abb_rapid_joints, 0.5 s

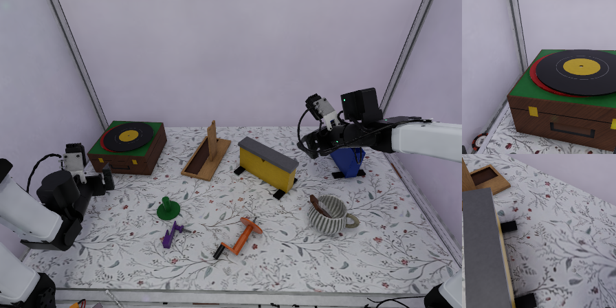R joints 21 91 67 -11 -9 -12, 434 -211 192, 68 43 -60, 57 -82 6, 83. L joints -3 90 12 73 -15 3, 367 427 141, 97 21 -11, 21 -97 -9, 95. Camera -166 -6 654, 76 3 -65, 3 -100 -2
T_ROB_R: MoveAbsJ [20.6,91.3,66.8,-11.1,-8.7,-11.7], vmax, fine, tool0;
T_ROB_R: g_MoveTo 82.7;
T_ROB_L: MoveAbsJ [-2.7,90.3,11.7,73.4,-14.8,3.1], vmax, fine, tool0;
T_ROB_L: g_MoveTo 94.6;

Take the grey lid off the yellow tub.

T_ROB_R: MoveAbsJ [27.0,110.0,93.6,-33.8,-13.5,-18.1], vmax, fine, tool0;
T_ROB_R: g_MoveTo 77.9;
